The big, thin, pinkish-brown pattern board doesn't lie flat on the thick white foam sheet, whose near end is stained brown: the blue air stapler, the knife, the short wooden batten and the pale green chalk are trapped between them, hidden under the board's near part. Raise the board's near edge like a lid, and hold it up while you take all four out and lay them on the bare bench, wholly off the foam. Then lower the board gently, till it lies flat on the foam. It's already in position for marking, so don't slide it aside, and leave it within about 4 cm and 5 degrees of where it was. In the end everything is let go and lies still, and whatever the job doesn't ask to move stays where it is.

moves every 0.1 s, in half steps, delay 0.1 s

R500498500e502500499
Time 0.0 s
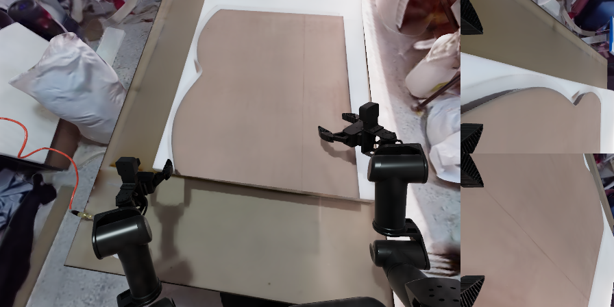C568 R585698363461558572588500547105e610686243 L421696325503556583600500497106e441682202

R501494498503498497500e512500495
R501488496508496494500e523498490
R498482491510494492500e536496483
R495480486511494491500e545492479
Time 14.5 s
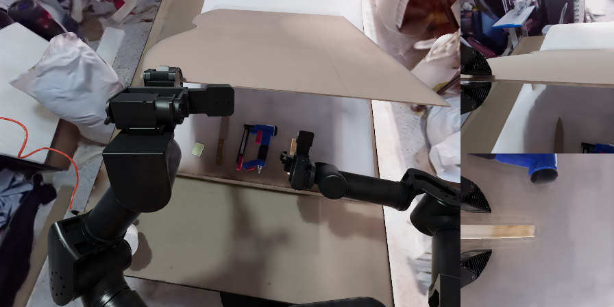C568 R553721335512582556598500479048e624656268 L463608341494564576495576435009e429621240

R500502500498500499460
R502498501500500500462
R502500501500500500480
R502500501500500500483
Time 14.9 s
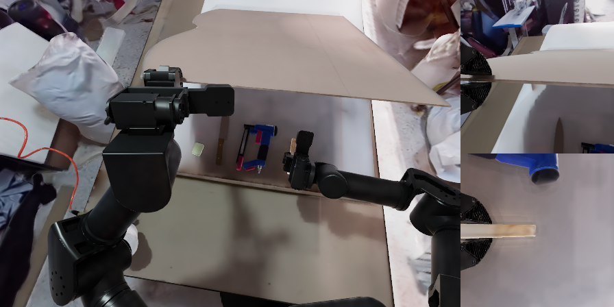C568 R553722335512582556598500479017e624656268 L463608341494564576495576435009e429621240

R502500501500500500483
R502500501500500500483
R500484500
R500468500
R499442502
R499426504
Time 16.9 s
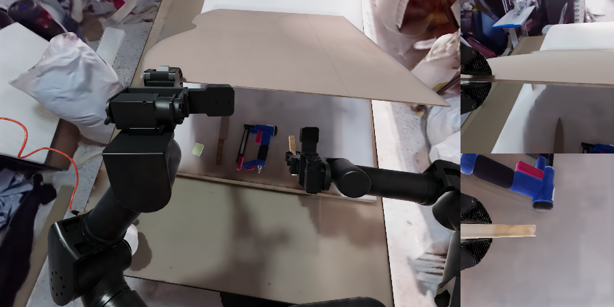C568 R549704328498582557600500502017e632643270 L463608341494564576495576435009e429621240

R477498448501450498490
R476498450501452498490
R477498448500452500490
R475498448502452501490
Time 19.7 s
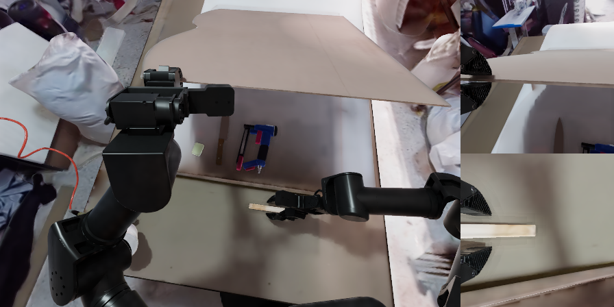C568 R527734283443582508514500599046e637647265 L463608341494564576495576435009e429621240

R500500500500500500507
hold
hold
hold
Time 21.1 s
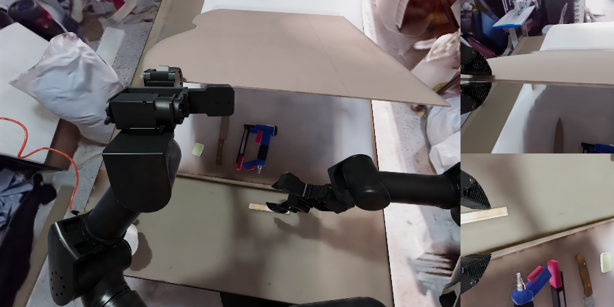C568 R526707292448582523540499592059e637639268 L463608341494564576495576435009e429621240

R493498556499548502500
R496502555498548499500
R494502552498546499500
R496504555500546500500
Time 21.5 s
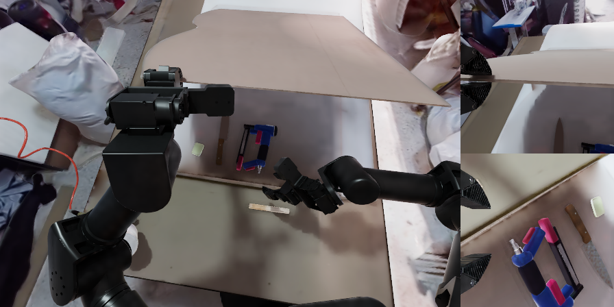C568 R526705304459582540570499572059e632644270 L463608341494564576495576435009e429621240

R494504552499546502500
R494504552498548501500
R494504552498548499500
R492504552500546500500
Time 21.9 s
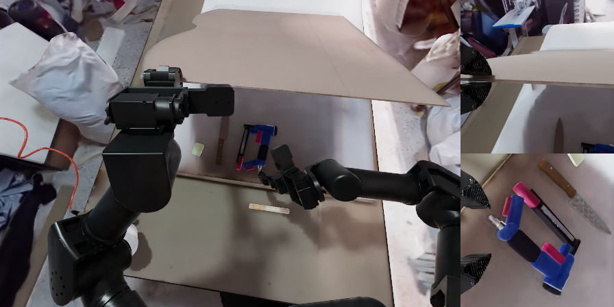C568 R526706316476582552591499543059e624650272 L463608341494564576495576435009e429621240

R492504552499546502500
R494502554499548502500
R496502555500548500500
R495502548500544500500
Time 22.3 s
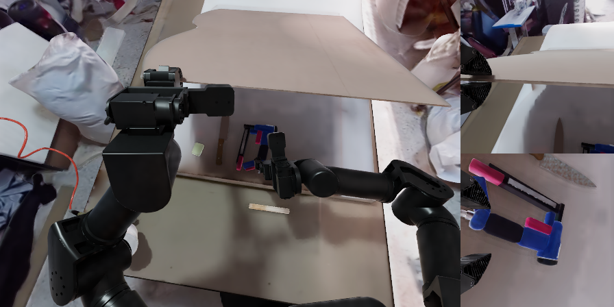C568 R525706328495582557600500508059e612653275 L463608341494564576495576435009e429621240

R496502546500540500500
R501496542503530497500
R501496534503522497500
R502498517501510498500
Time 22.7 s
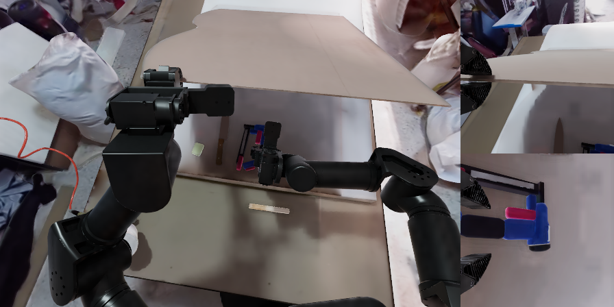C568 R524706336510582556598501482059e602646281 L463608341494564576495576435009e429621240

R500500506
hold
hold
hold
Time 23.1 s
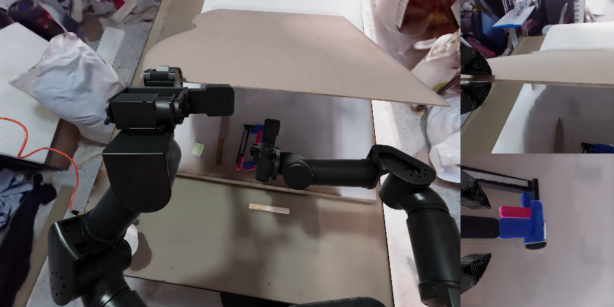C568 R524706337512582556598500479059e600644282 L463608341494564576495576435009e429621240

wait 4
R500512508
R498524516
R499540520
R499548520e479496502
R501552511e481496503
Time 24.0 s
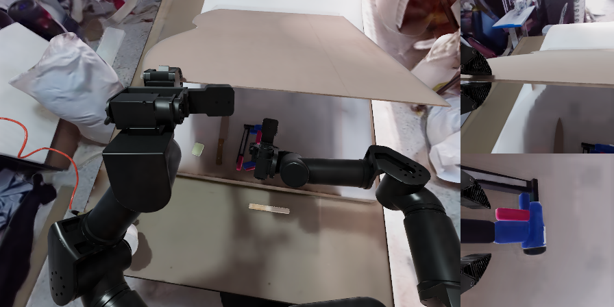C568 R523712341511582556598501479059e598645282 L463608341494564576495576435009e429621240

R504544507
R502538501
R502532499
R502518499
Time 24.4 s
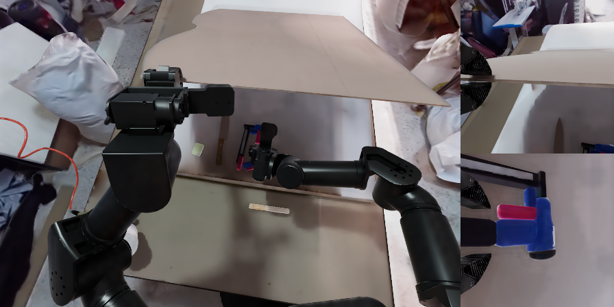C568 R523720342512582556598500479059e595645282 L463608341494564576495576435009e429621240

R502506499e495494503
Re495492503
hold
hold
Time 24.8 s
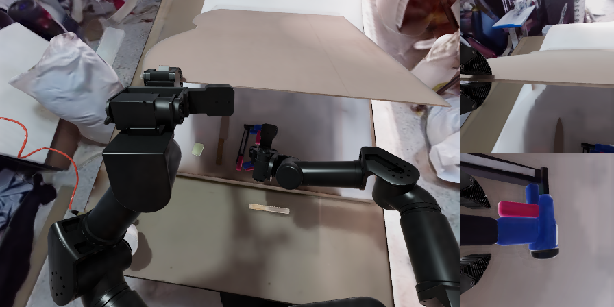C568 R524722342512582556598500479059e595645282 L463608341494564576495576435009e429621240

hold
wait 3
R500500500500502500460
R500500500500502500460
R500502500500500500460
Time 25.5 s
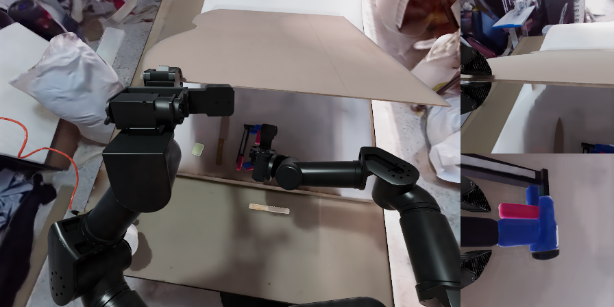C568 R523721342512582556598500479044e595645282 L463608341494564576495576435009e429621240

R499502502500500500462
R499502502500500500462
R499500502500500500462
R499482502
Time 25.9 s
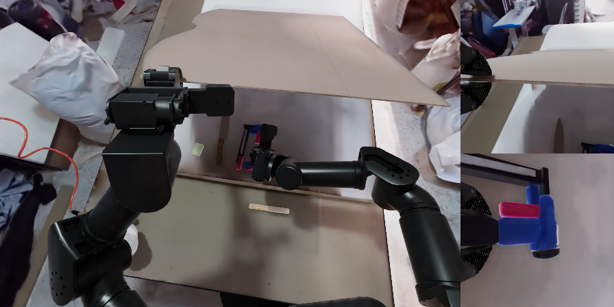C568 R523721342512582556598500478038e595645282 L463608341494564576495576435009e429621240

R499464502
R499440502
R498424508
R495444511e503464511
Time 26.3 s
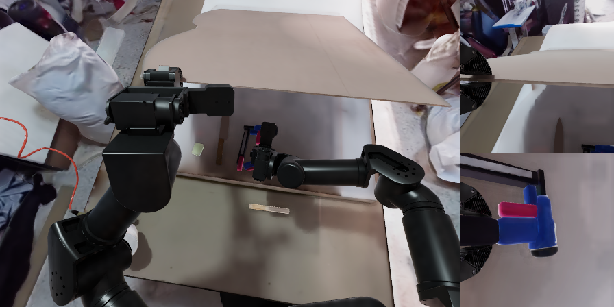C568 R524716340513583554598498479036e596643283 L463608341494564576495576435009e429621240

R495472509504502501464e498476508
R498486508504500501465
R498488506504500501466
R498488506
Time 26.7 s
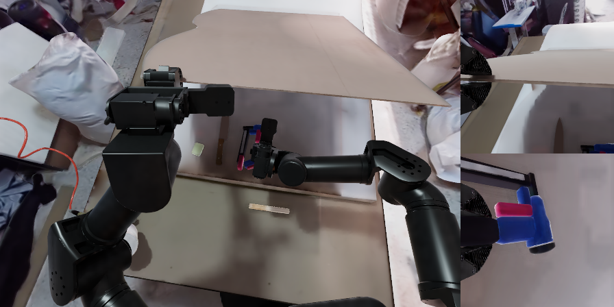C568 R524712341513583555598499479035e596639284 L463608341494564576495576435009e429621240

R498488508
R498488508
R498490506
R499494504
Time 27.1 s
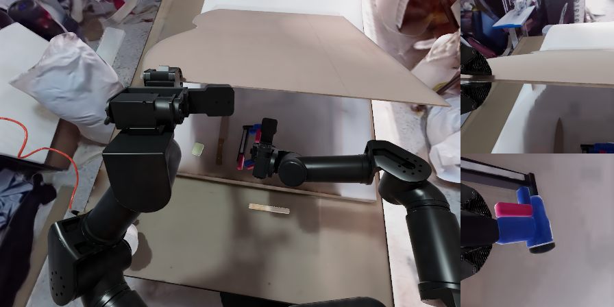C568 R524711341513582556598499479035e596639284 L463608341494564576495576435009e429621240

R499496502
hold
R499498487500492500490
R500498475500484500490
R501502451498470499490
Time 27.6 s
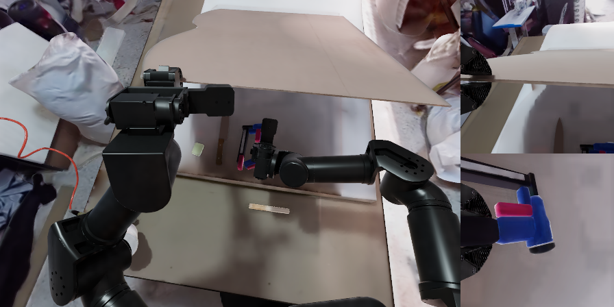C568 R523710340510582557598500482035e598638284 L463608341494564576495576435009e429621240

R504504431498460499490e559474497
R504504416500454500490e566470493
R507502415501450498490
R508504411499450498490
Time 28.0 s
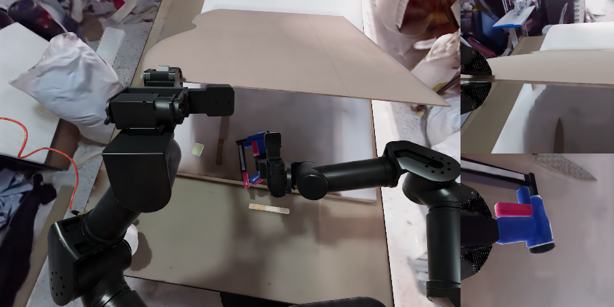C568 R523710326493582557599500512035e610634283 L463608341494564576495576435009e429621240

R508504411498450499490
R506504410498450499490
R508504411499452498490
R508504411498452499490
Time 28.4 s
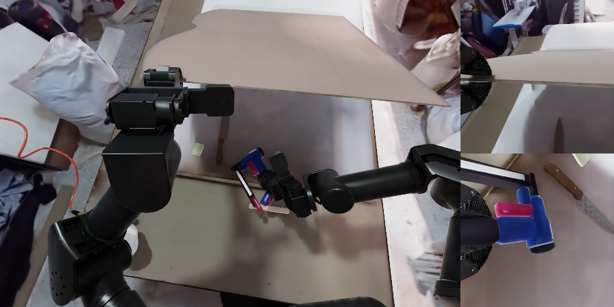C568 R523710309473582551588500547035e622630279 L463608341494564576495576435009e429621240

R508502411498452499490e549498474
R510504411498452499490e544502475
R504502410498452501490
R504502408498452499490
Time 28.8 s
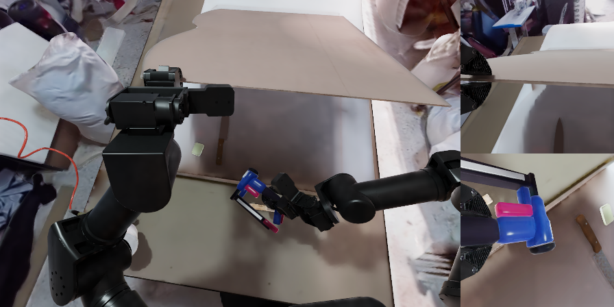C568 R524710291456582538565500576035e631628275 L463608341494564576495576435009e429621240

R506504408498452499490
R507506406496452499490
R509508407497452497490
R507530415498458499490e509522490
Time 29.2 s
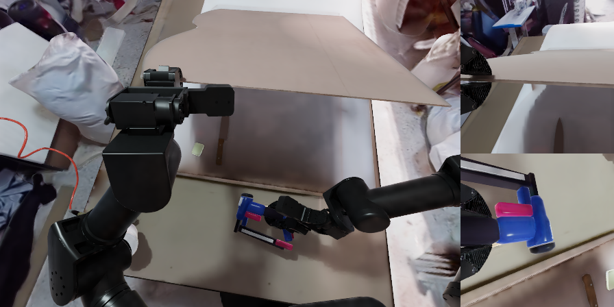C568 R524710273446582520534499594035e635626272 L463608341494564576495576435009e429621240

R507552421498466499490e505538491
R508568440494482498490
R505570458492494498490
R504562476492500498490
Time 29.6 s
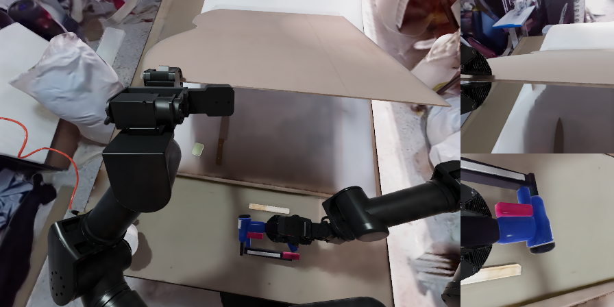C568 R525719262443581510514497599035e635631271 L463608341494564576495576435009e429621240

R505552481494500498490
R503542482
R505542483
R510532486495502497490
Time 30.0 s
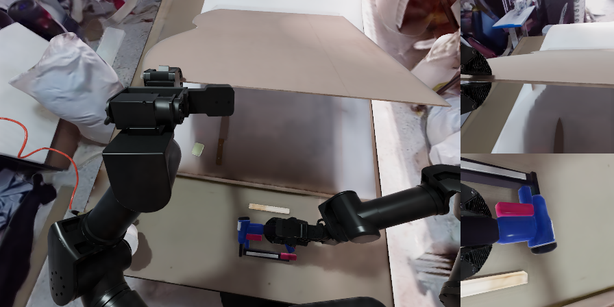C568 R524727262442581510514498599035e634636271 L463608341494564576495576435009e429621240

R510518486495502497490e504514493
R510514486
R510514486
R512514487
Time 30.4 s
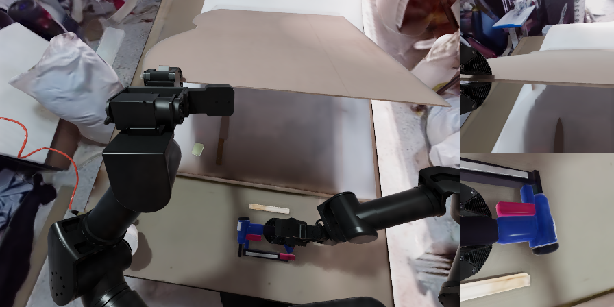C568 R524729261442581510514499599035e634638271 L463608341494564576495576435009e429621240

R512514487
R511514489
R511514489
R511514489497500497523
R511514489497500497523
R509512488497500497520
R506506493499500498509
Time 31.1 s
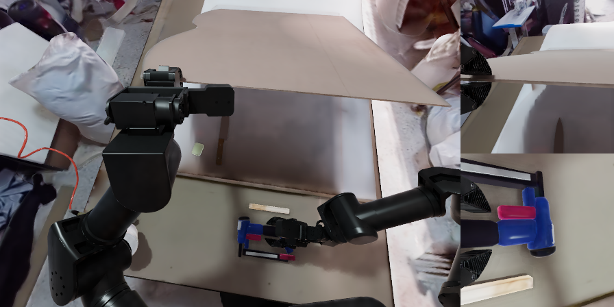C568 R524730260443581509514499599051e634638271 L463608341494564576495576435009e429621240

R503502497
hold
hold
hold
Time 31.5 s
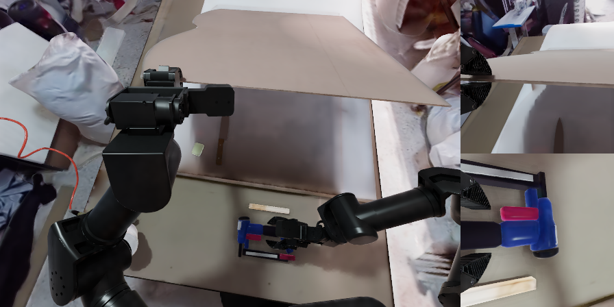C568 R525731260443582509515500599057e634638271 L463608341494564576495576435009e429621240

R498480499
R499460498
R497418505
R500390508
R507372527511498505500
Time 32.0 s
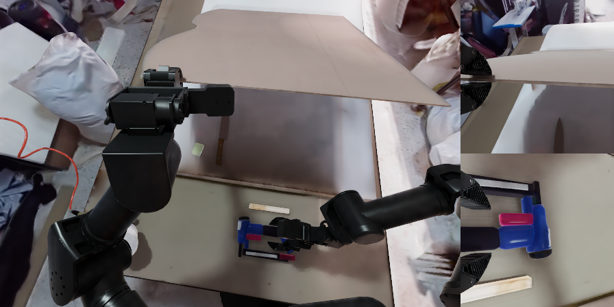C568 R526720258445583507515502599057e636633270 L463608341494564576495576435009e429621240

R521372539519498505500e551444466
R533376546523498506500e562450448
R538378552525496507500
R545380556528498505500
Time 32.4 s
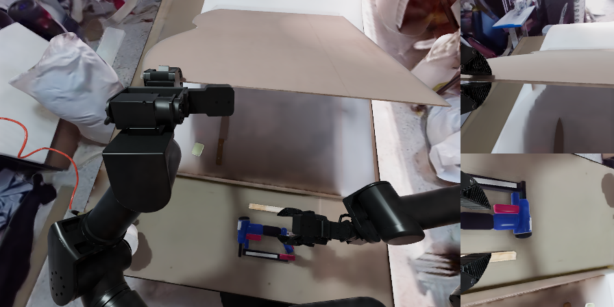C568 R532696265442580515513491599057e646622263 L463608341494564576495576435009e429621240

R544378558529498506500
R545380556528498505500
R545380556528498505500
R545378556529498506500
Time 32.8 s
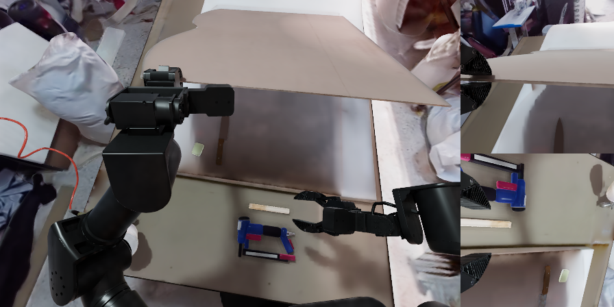C568 R541673275439575526510475596057e657615247 L463608341494564576495576435009e429621240

R547378556529498506500
R547380554528500505500
R547380554528500505500
R547380554528500505500
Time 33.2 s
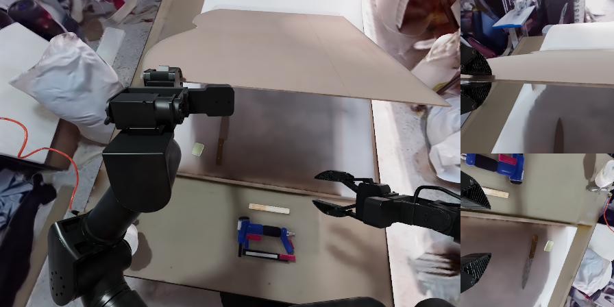C568 R551650285436567537509458590057e663615232 L463608341494564576495576435009e429621240

R548380552528500505500
R548380550526498505500e508502455
R548382550525498507500e506496462
R551390549523500506500
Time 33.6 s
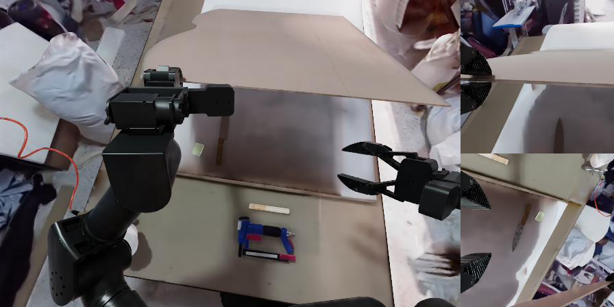C568 R560626296433557548508442581057e665617223 L463608341494564576495576435009e429621240

R550390547521500506500
R538406558522498504500
R525424569520498503500
R503470567508498502500
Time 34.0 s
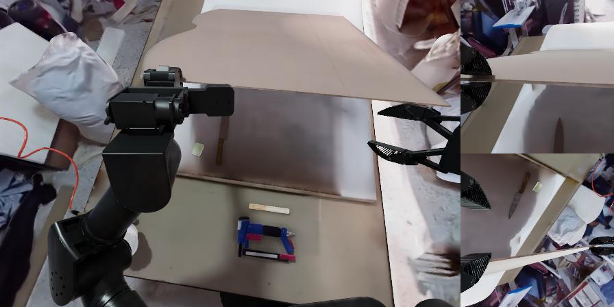C568 R569605307432547556509429570057e666617222 L463608341494564576495576435009e429621240

R489498565
R481516561
R480520559
R484518545
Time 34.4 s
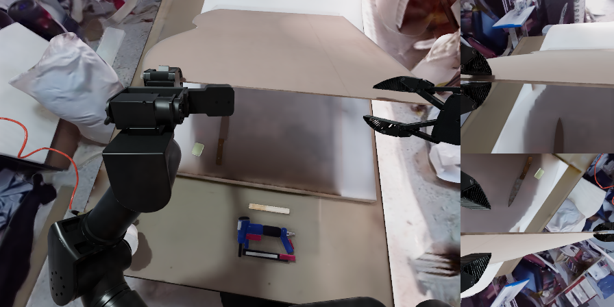C568 R567604320431545557509427568057e664614231 L463608341494564576495576435009e429621240

R489514534
R495506519
R497504505
hold
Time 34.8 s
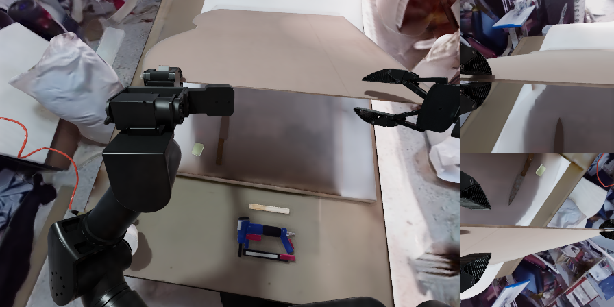C568 R565606326431545556509428569057e662613235 L463608341494564576495576435009e429621240

hold
hold
R498502499500500500460
R499504498500500500460
R499506498500500500460
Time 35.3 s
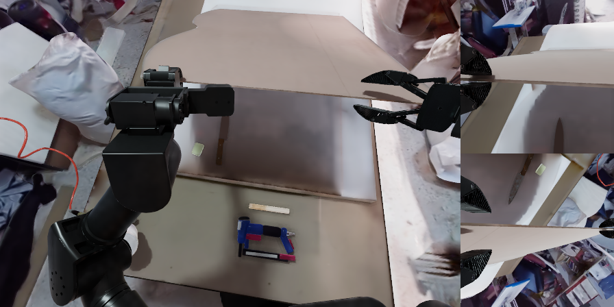C568 R565606326431545557509428569039e662614235 L463608341494564576495576435009e429621240

R501502498500500500470
R502500499500500500482
R503498503502502501489
R503498503502502501489
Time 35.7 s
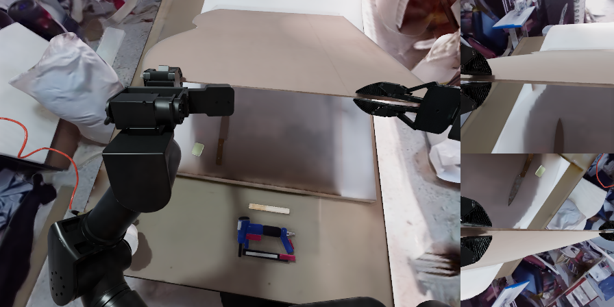C568 R564607326431545556509428569011e662614235 L463608341494564576495576436009e429621240

R504498501500500500489
hold
hold
hold
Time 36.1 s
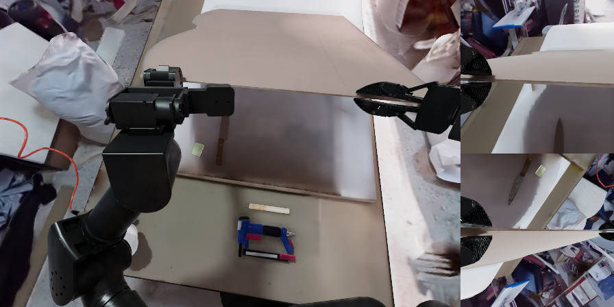C568 R565607326431545556509428569011e662614235 L463608341494564576495576436009e429621240

hold
L500502500500500500540
L500502500500500500540
L500504500498500499540
R499496502 L504508501498502499528
R499496502 L504508501498502499517
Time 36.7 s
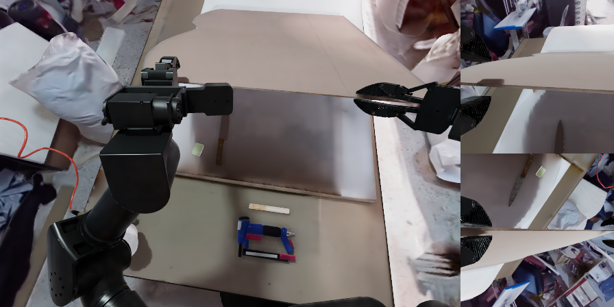C568 R565607326431546556509428569012e662614235 L462607341494564577495577436050e429621240

R499496502 L502508501498500501509
R499496502 L502506501
R499496502
hold
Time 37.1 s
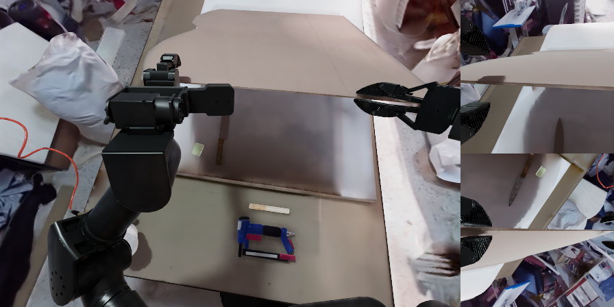C568 R565607326431546556509428569011e662614235 L463608341494564576495576435062e429621240

hold
L501500482
L502502461
L505514437501500496500
L507526421500496494500e457496453
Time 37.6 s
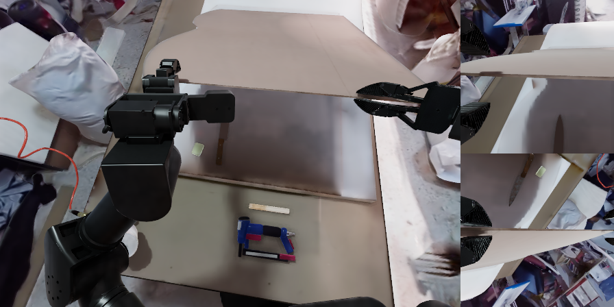C568 R565607326431546556509428569011e662614235 L463608336494565576496576435062e427621238

L500570452495486482500e468506464
L494604490493478473500
L493632511488476468500
L493634517488476468500
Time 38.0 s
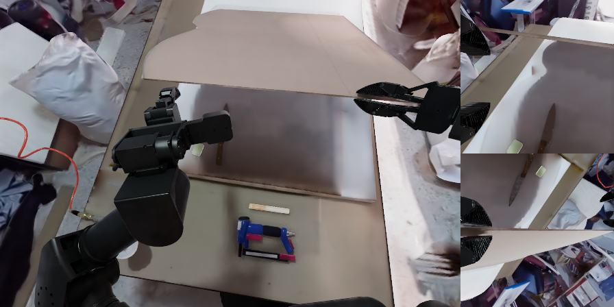C568 R565607326431545556509428569011e662614235 L462623329495568573516573434062e423626233

L492634521489474466500e514554504
L490636520487472465500e518560503
L489632518487474465500
L491632518487474463500
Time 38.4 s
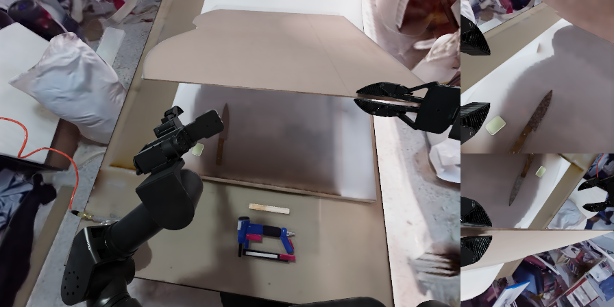C568 R565607326431545556509428569011e662614235 L460649333499574568545561435062e427638234

L489632518487472463500
L491632518487472463500
L490632516487472463500
L488632515487472463500
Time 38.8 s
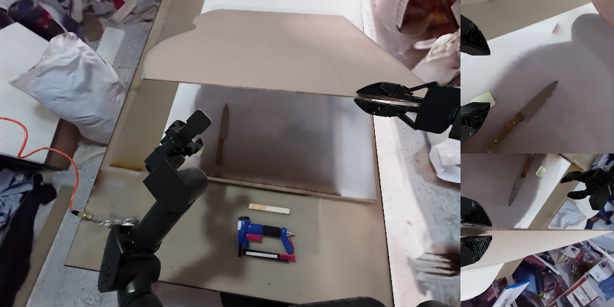C568 R565607326431545556509428569011e662614235 L458674338506578563570541442062e436656234

L488632515488472461500
L488632515490472462500e577568492
L488622513489472466500e569552496
L491614512488474468500
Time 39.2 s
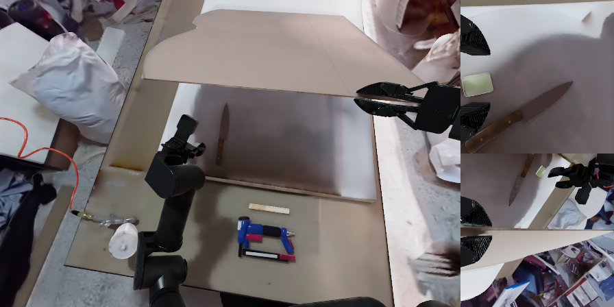C568 R565607326431545556509428569011e662614235 L456700342514580559588517456062e449669233

L491582510492482475500
L493564504495486482500
L495532503498492491500
L500512500
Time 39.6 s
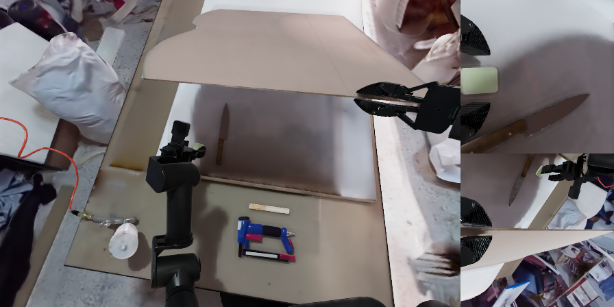C568 R565607326431545556509428569011e662614235 L454715344519580557594501467062e457673233

hold
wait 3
L501506502
L501512502
L502512501
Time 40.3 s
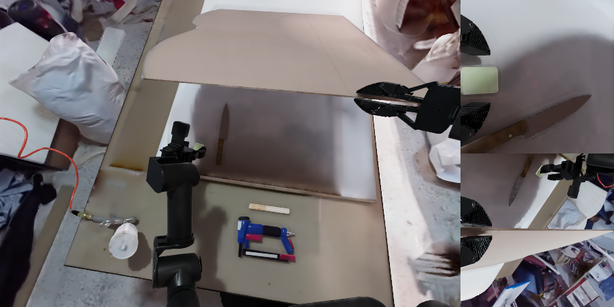C568 R565607326431545556509428569011e662614235 L454716345520580557594501467062e458674233

L502514501
L503514503e490496499
L502512501e485494500
L496510501
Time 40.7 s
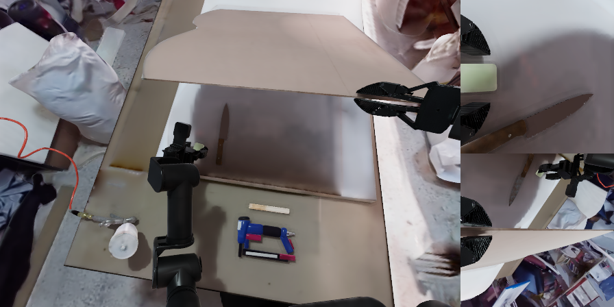C568 R565607326431545556509428569011e662614235 L455719345520579557594500467062e458674233

L499512504
L501508502
L503508503
L503510505
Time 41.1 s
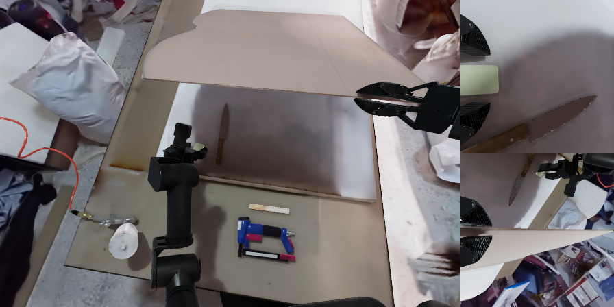C568 R565607326431545556509428569011e662614235 L455721346520580557594500467062e457674233

L501508502e487494501
L500508500e484492500
L494508500
L500508500
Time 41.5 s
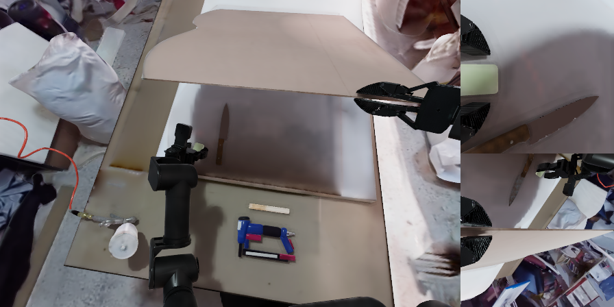C568 R565607326431545556509428569011e662614235 L455723346520579557594500467062e456673233

L500500500
L500500500
hold
hold
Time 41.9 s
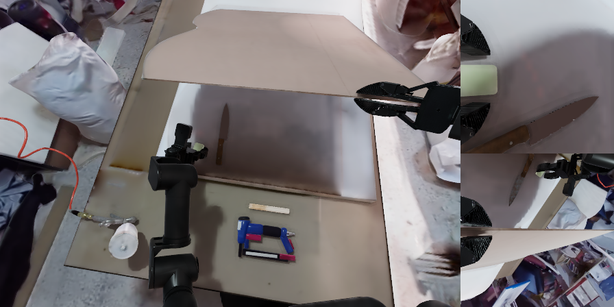C568 R565607326431545556509428569011e662614235 L455723347520579557594500467062e456673233

hold
L502498501500500500460
L500494500500500500460
L499496498500500500460
